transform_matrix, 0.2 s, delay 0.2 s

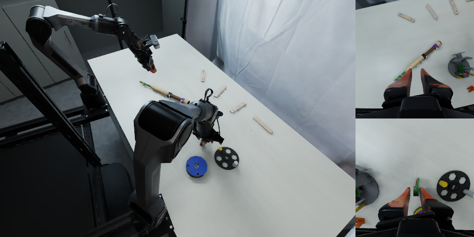R 319 -159 48, 15 6 -99, 38 -92 0, 19. L 292 228 171, 42 -9 -90, -24 -97 -1, 18. Camera 14 -423 688, 33 51 -79, 84 -54 1
right matrix: 0.911 0.383 0.152 0.319 0.377 -0.924 0.063 -0.159 0.165 0.000 -0.986 0.048; gripper: 0.019
left matrix: 0.878 -0.235 0.416 0.292 -0.218 -0.972 -0.089 0.228 0.426 -0.013 -0.905 0.171; gripper: 0.018

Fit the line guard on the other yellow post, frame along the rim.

right matrix: 0.911 0.384 0.152 0.319 0.378 -0.923 0.063 -0.159 0.165 0.000 -0.986 0.065; gripper: 0.000
left gripper: 0.017
